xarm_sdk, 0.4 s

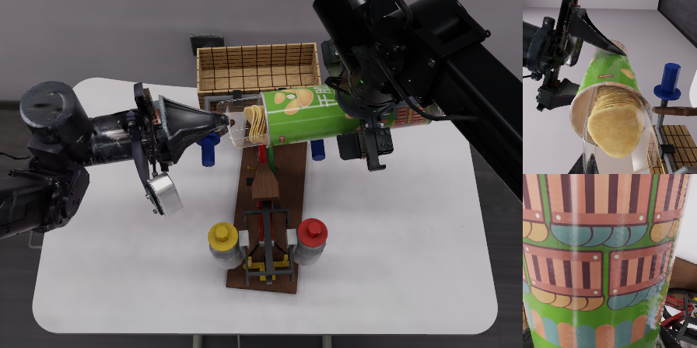R 368 -103 273, 33 6 -94, -93 -16 -34, 68. L 343 52 281, 17 -99 0, -1 0 -100, 2. Camera 2 0 866, 42 0 -91, 0 -100 0
right.set_servo_cartesian([367.6, -103.4, 272.9, -160.1, 0.2, -80.3])
right.set_gripper_position(662)
left.set_servo_cartesian([342.9, 52.5, 280.8, -90.0, -0.6, -170.1])
left.set_gripper_position(16)

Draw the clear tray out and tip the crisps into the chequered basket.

right.set_servo_cartesian([375.0, -144.1, 272.2, -160.0, -0.2, -79.8])
right.set_gripper_position(262)
left.set_servo_cartesian([336.7, 83.9, 280.6, -89.9, -0.5, -170.4])
left.set_gripper_position(0)
